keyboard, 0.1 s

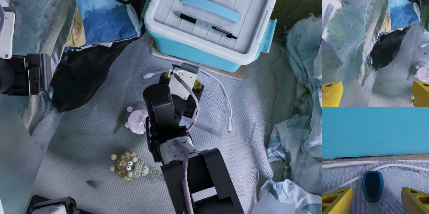R 57 935 288, 29 53 80, 94 -1 -34, 51. L -248 636 224, 2 87 49, 100 0 -4, 74. Camera 954, 0 97 23, 100 0 0

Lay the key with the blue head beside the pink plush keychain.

R> f1 w1 x3 L> x1
